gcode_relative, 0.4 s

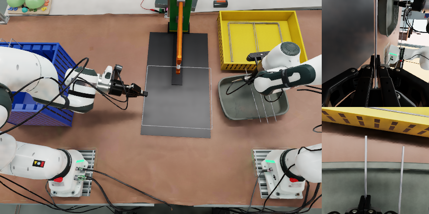R 429 -426 70, 10 1 -99, 11 -99 0, 4. L 325 139 171, -7 -91 -41, -3 -41 91, 6. Camera -48 32 1041, 33 3 -94, 0 -100 -3

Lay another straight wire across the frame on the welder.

T1 G91 G1 X-0.3 Y1.1 Z40.4 A0.0 B0.0 C0.0 S0.1
T2 G91 G1 X0.8 Y0.3 Z0.0 A0.2 B0.2 C0.3 S0.0
